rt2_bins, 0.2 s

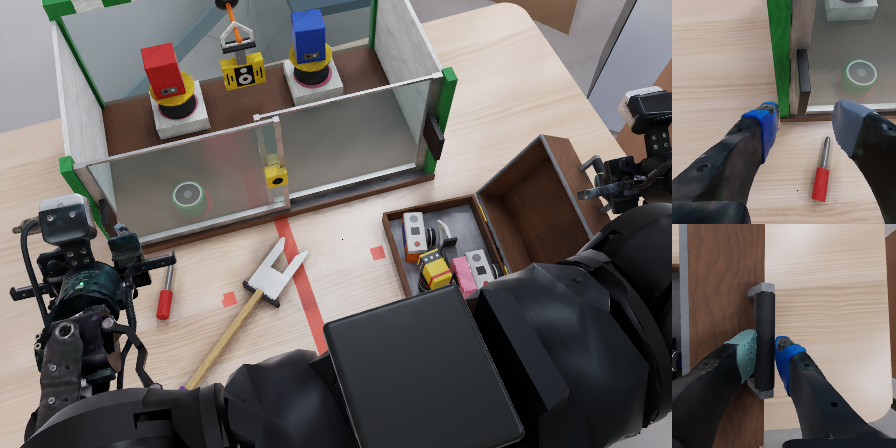R 221 -384 151, 53 -5 -85, -10 -99 -1, 12. L 348 209 158, 86 -6 -51, -8 -100 -1, 33. Camera -51 66 787, 45 -16 -88, -34 -94 0

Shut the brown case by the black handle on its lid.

0 127 127 128 128 128 128 255 118 126 116 130 136 118 162
